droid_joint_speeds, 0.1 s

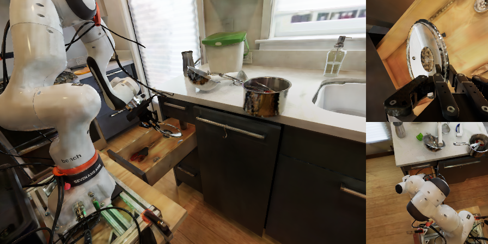R joints 45 29 -15 -134 -61 151 36, 448 177 -168, 30 -42 -85, -71 49 -50, 13. Camera -87 -569 366, 62 61 -50, 64 -76 -13

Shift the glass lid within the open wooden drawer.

[0.03, 0.08, -0.25, 0.02, -0.93, 0.43, 0.09, 1.00]
